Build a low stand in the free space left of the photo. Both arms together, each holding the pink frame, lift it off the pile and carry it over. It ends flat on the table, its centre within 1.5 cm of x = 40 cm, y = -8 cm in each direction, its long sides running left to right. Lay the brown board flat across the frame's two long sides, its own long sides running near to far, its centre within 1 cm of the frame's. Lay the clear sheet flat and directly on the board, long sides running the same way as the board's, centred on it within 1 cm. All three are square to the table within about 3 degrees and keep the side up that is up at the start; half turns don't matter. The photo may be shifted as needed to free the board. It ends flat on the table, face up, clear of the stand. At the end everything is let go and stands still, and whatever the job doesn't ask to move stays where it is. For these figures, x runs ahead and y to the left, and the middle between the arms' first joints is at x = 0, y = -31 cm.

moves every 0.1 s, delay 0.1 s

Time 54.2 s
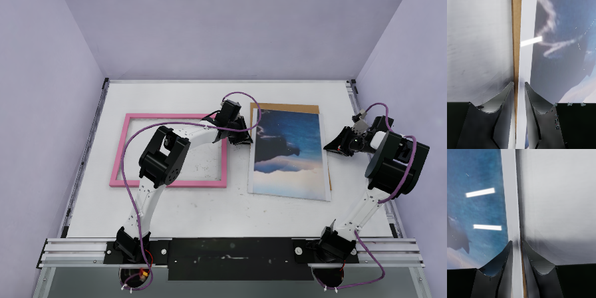C560 R603726389452566558577563491010 L528727395559571539578437497011

R469504473490493512500 L515491465496505492500
R471504474490494512500 L517491468497506492500
R470504474489493511500 L516491470497505493500
R470503475489491511500 L516491472498505493500
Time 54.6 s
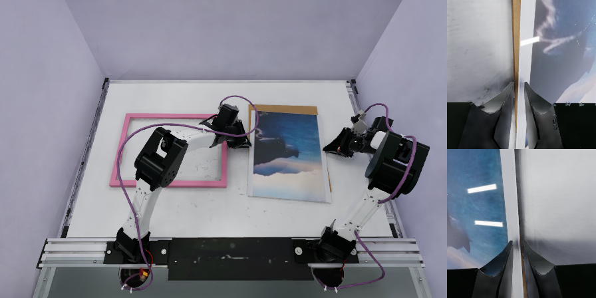C560 R602726387450566556576564492009 L526728392559571539577436498011

R470503475489491511500 L516490473498504493500
R469503475487488511500 L515490474499504493500
R469502477487485511500 L514489476500503493500
R470502479487486510500 L515488478500503493500
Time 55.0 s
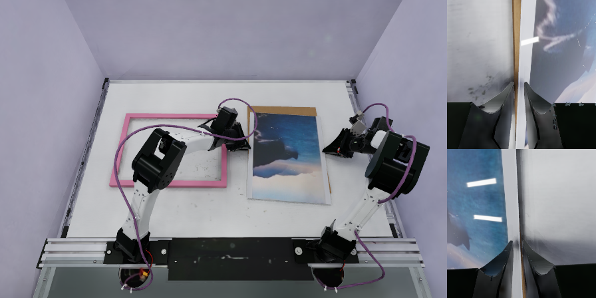C560 R601727386447567551577564495009 L525728388559570540577436499010

R469502479487487510500 L514488481500503493500
R470502479488488510500 L514488484500502493500
R471502479488490510500 L515488486501503493500
R471502480489492510500 L516488487501503493500
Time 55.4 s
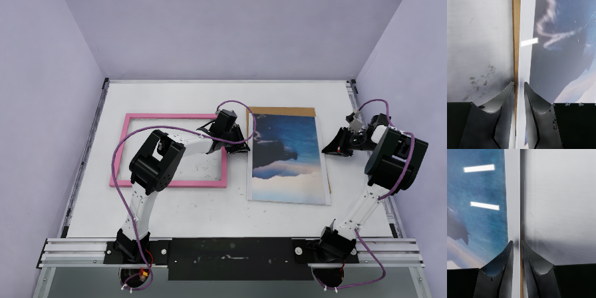C560 R600727385443569545577564500009 L525728387559570541577436500010

R472502480489494510500 L516488488501504493500
R472502480489495510500 L516488488500504493500
R472502480489495510500 L517488488500504493500
R472502480489495510500 L517488488500504493500
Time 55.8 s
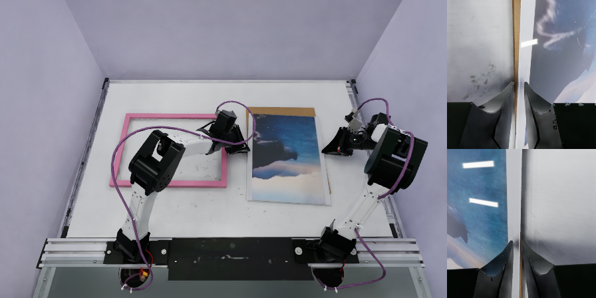C560 R600727385443569545577563501009 L525728387559570541577436500010

R472502480489495510500 L517488488500504493500
R472502480489495511500 L516488488500504493500
R472502480489495511500 L516488488500504493500
R472502480489496511500 L516488488500504493500
R473502482489496509500 L516490489500503494500
R474503483489495507500 L515492489500502495500
R476503486490495503516 L513497490499501497510
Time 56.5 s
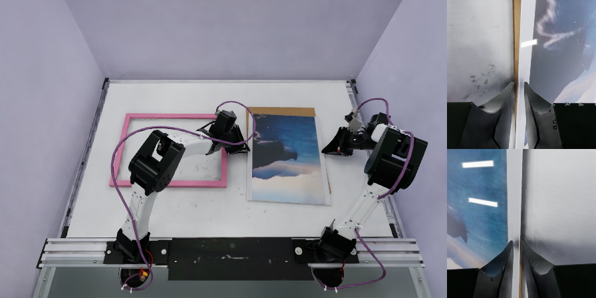C560 R600727385443569545577563501009 L525728386558570541576435501010

R478504489490495499516 L511502491498499499510
R477505489491495494521 L512502491498499499515
R479509488491495489510 L511505491497499499509
R475510486491495487510 L514501490498501497511
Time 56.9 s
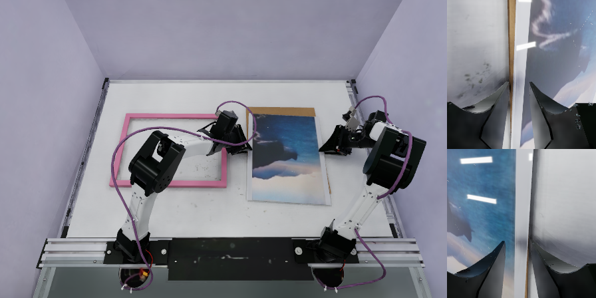C560 R598725385444572541580560502033 L526726386558569543576435502026

R473511484491496487500 L517498489498502495506
R473509484491497495500 L519499488498503498506
R474507484491498503500 L520499488498504501500
R476504485490498515500 L522502487497504507500
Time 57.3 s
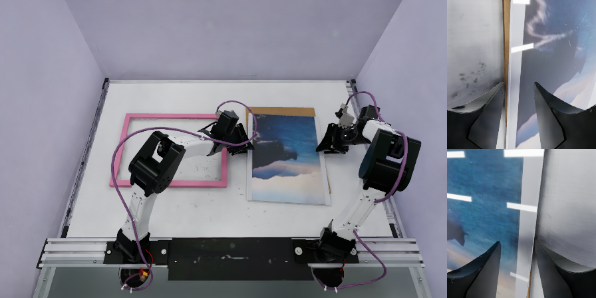C560 R596725385455580540588548504037 L527726386557569544576435503034

R478500487491499523500 L523505487497505512500
R479497488491499530495 L525507487496505513500
R480494489492499535495 L526508486497506514500
R479492490493498535493 L526506487498506507500
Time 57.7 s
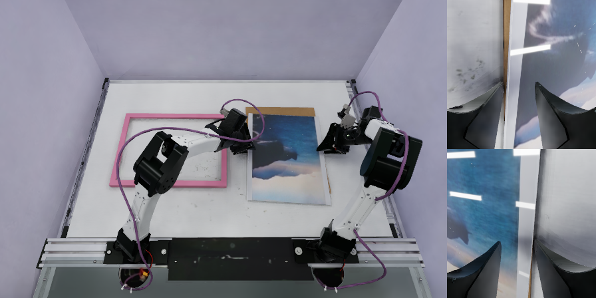C560 R598725386445574539581559501033 L527726386544579543586449505035

R477489490494497534500 L525504487498506501500
R475487491495497532495 L523499487499506489500
R474485493496497530500 L522495488499507480500
R472483493496498528495 L520493488499507473495
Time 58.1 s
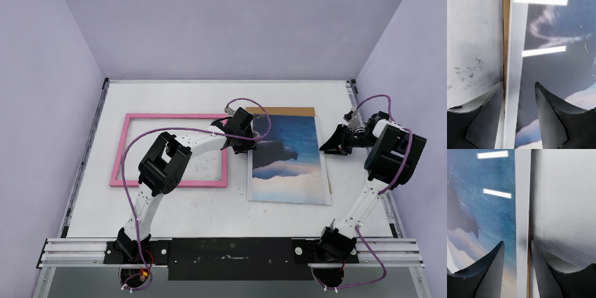C560 R599725386433563539568573500027 L528726386541580545588453504035

R471481493496498527500 L519491487498508468495
R468479493495498526500 L516494486497508467493
R464477493495498526500 L515496484496508466500
R462476492494498525500 L514500482496508468500
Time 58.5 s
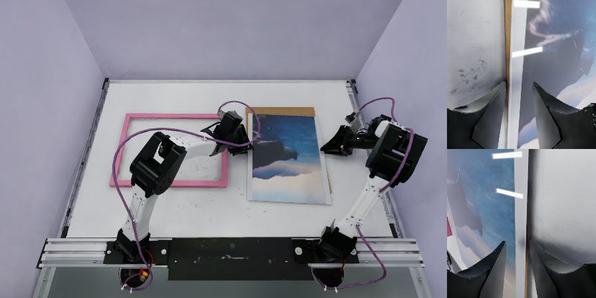C560 R599725386428558539563578501025 L526726386558568546575434503027

R459474491494498525500 L513503480495508469500
R456474491493498525500 L514504479495509475500
R454473490493498526500 L515506479495509479500
R451473490493498525500 L518505479495510485495
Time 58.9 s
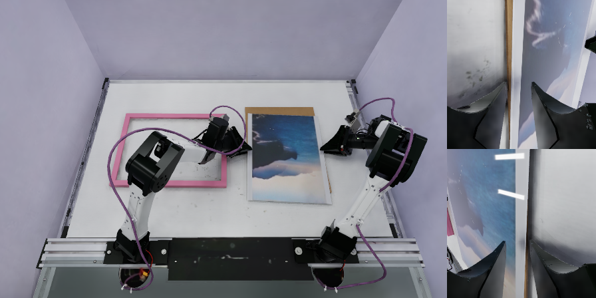C560 R599725386428557540562578502025 L525726386571553546559419503026

R449473489493498525500 L520504479496510489495
R448474488492498525495 L521503479497510492495
R451472488492498523495 L521501480498510492500
R455472489493498522495 L521500480498510493500
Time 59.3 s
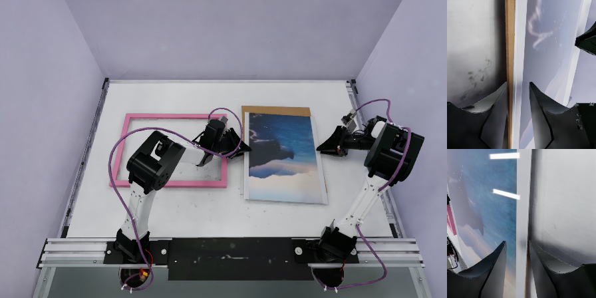C560 R595726386425554539559581502022 L525726385574551545555416504022

R453471487492498522500 L522499480499510493500
R454472487493497521492 L522498482499510493491
R457473487493497520493 L521497484500510494491
R459474487493497519488 L520495486501509494486
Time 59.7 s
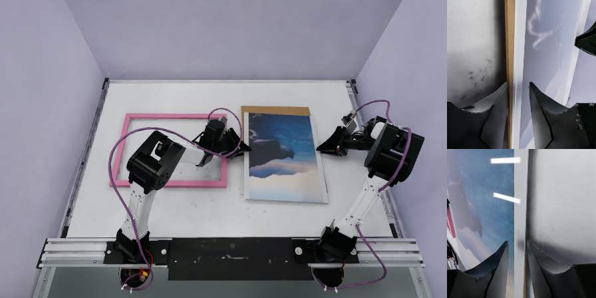C560 R595726387426553541559580502016 L525726385574551545554416505021

R461474487492497519491 L520493487502509495486
R462474487492497519494 L519492488502509495486
R463473487492497519489 L519491489502508495490
R464474487493497518489 L519490491502508495490
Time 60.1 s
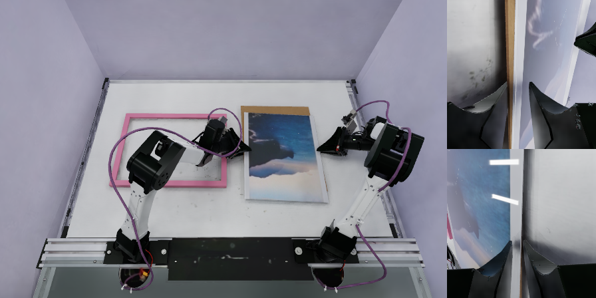C560 R596727387427554541560580503011 L525726385574551545554416506021

R464474487493497518490 L519490490502508495490
R464474487493497518490 L519490490502508495490
R464474487493497519490 L519491490502508495490
R464474487493497519490 L519490490502508495490
R464474487493497518490 L519490490502508495490
R464474487493497518490 L519490490502508495490
R464474487493497519490 L519490490502508495490
R464474487493497519490 L519490490502508495490
R464474487493497518514 L519490490502508495490
R464474487493497518500 L519490490502508495490
R464474487492497519496 L519490490502508495490
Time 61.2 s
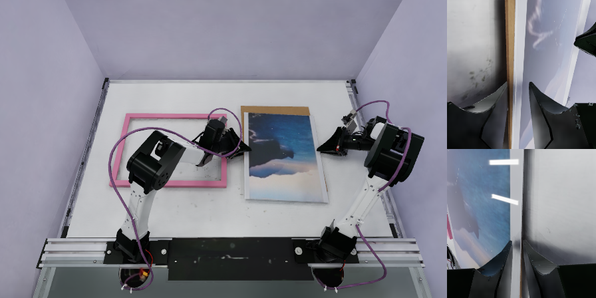C560 R595726387426553541559581502017 L525726385574551545554416506021

R467478488492497516487 L519490490502508495490
R467478488493497516490 L518490491503508495490
R464475487492497519500 L518490491503508495490
R464475487492497519500 L518490491503508495490
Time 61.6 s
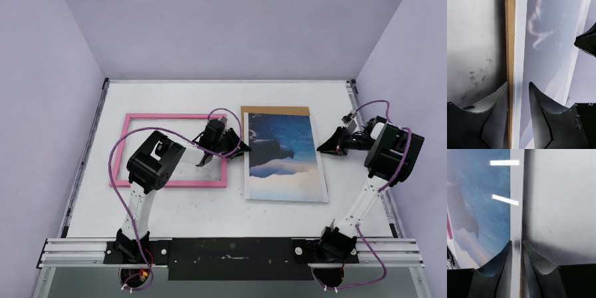C560 R596726387427554541560580503011 L525726385574551545554416506021

R464475487492497519500 L518490491503508495490
R466476488493497517515 L517491491503508497514
R467477489493497515515 L516491492503507498506
R473480490494496510516 L512493493502505503509
R481487492494496502506 L506499494501502509500
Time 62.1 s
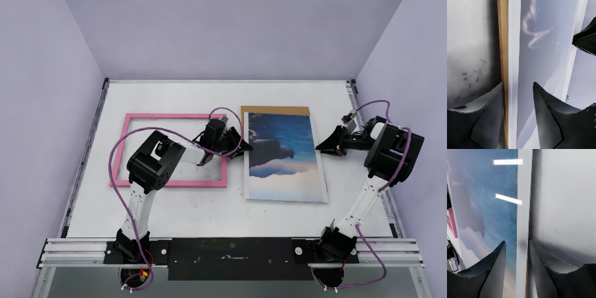C560 R594725387425552541557582502027 L526726385575550544554416505028

R488491494495495496500 L502500496501500513500
R494496496496495489500 L497502497501498518500
R500499498497495485500 L493504498500497519500
R505502499499495482500 L489505500500496520500
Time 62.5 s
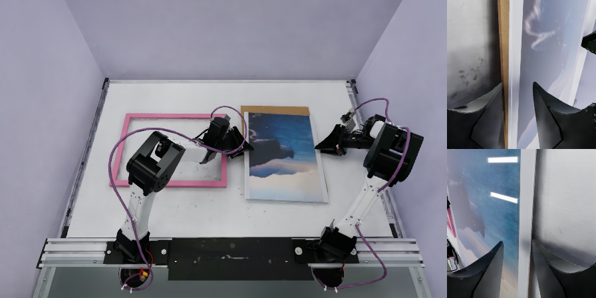C560 R594725387427556539562579502031 L527726385567559545563423506030

R507503500499496483500 L487506500499496517500
R508504499500496484500 L486506501499496515500
R509504499500497486500 L485507500499497513500
R509504499500497486500 L484508500499497513500
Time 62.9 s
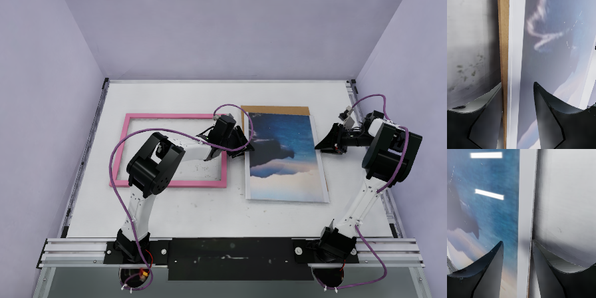C560 R594725387431562537567574503031 L527726385561565545571429507032

R511506499500497484500 L481510499499498515500
R514507499500498481500 L478513499498498517500
R516509499501498479500 L475514498498498520500
R519511499501498478500 L472516498497497521500
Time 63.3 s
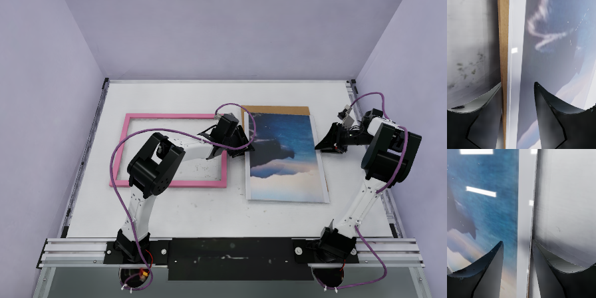C560 R594725387435567536573569504031 L526726384557569545575434506033

R518511499501499481500 L473517499497497519500
R517511498501499483500 L474517499497497517500
R514510497500500488500 L480515501498498512500
R510509495499501492500 L486514503498498509500
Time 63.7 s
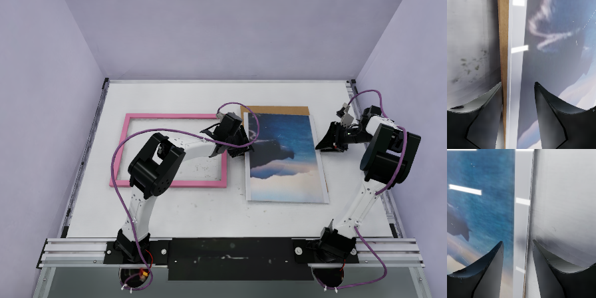C560 R595725388440571537578563506031 L526726384552573545580440506033

R506508494499502495500 L493512505499499505500
R504507493499502498500 L500510507500500502500
R502506492498503500496 L505509508500500499493
R499505491497503503500 L510507508500501496493
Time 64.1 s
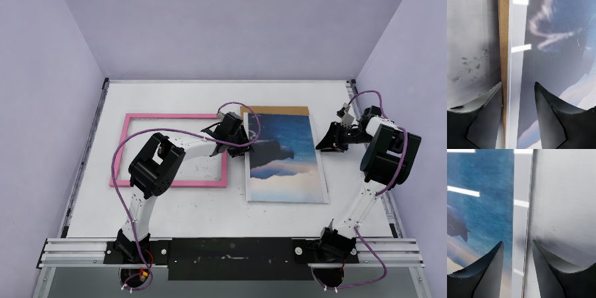C560 R596725388440571538578562507030 L526726384551574544580441507033

R497505489495503506494 L511506505500502494490
R494504487494502508500 L511504502500503493491
R492504485492500508500 L509505499500503494490
R489504484491499508500 L506505496499504494490
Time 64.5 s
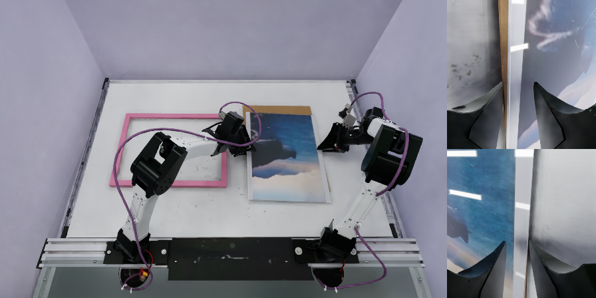C560 R597726388441570540578563505024 L528726385554572543578438505031

R488505484492499504504 L502507497499503496504
R489507485493499500500 L500509497499502497500
R490507485492499499500 L500510497
R490509483492500494507 L501509497499501498508
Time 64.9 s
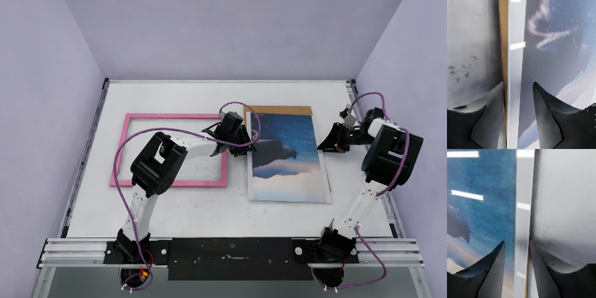C560 R597725387440569540577563505027 L528726385556571543577436505030

R488510482491500489506 L502508497499501497500
R488510482491500490505 L502508497
R490511482491500492500 L502508497
R491511482490500497500 L501508498
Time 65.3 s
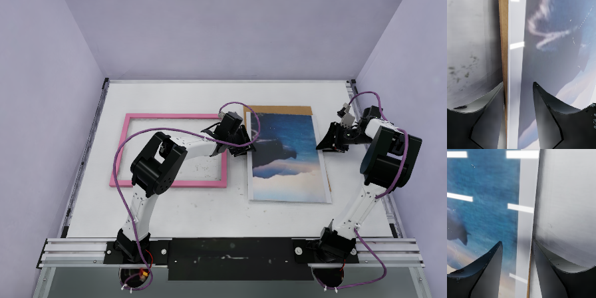C560 R596725387446574540582556506033 L528726385557571543577436505030

R492511482490500499500 L501508497
R492511482490500500500 L501508497
R492511482490500500500 L502508497
R491511482490500500500 L502508497
R491511482490500500500 L501508497
R486511480490499496500 L506503497500502496514
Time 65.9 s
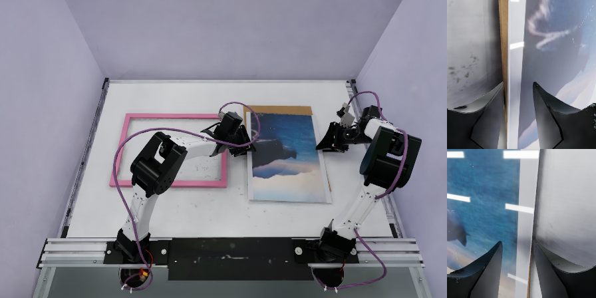C560 R596725387447574541583556506033 L528726385557570543576436504030

R481511478489499493500 L510499496500503493500
R480510478489499496500 L512499495500503497500
R479508478488499502500 L511503494499502501493
R481504480488500513500 L513505494499502507493
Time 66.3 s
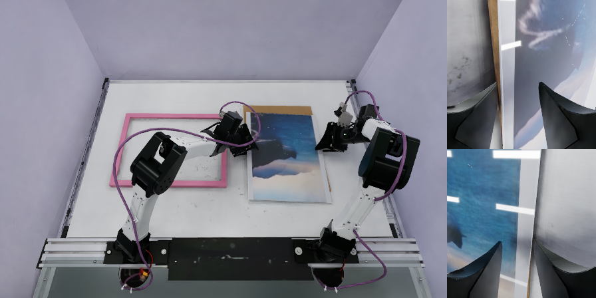C560 R596725387452578541587550507034 L529725385559569542575434503042

R483500481488500521500 L515507494498502513495
R484497484489500528500 L519507493499503515500
R484494485489500534500 L520509493499504516500
R481492486491499534495 L518507493500504509500
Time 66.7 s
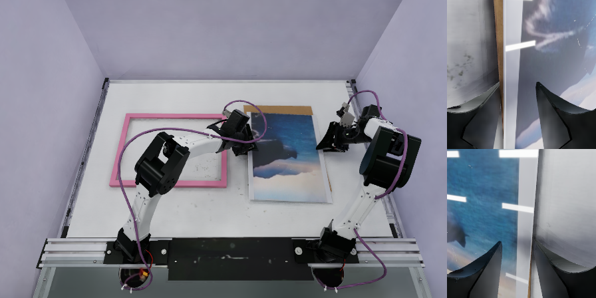C560 R597725388444573540580559504034 L530726384546578541585447505038

R480490486491498533495 L517505493500504503500
R476489486492497531493 L512501494501504493494
R473486487492497530500 L511496495502504485494
R471484487493498529495 L509494494502504478491
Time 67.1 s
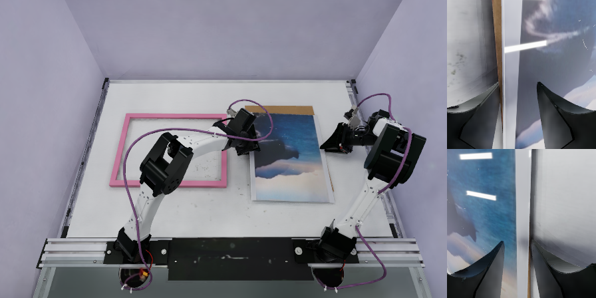C560 R600725388433562540569572503027 L531726384545579542586449504038

R469481487492498528500 L508492494502505473492
R467480487492499527500 L506494492500505471492
R464478488491499526500 L505497490498505470495
R462477488491499525500 L504500489497505470495
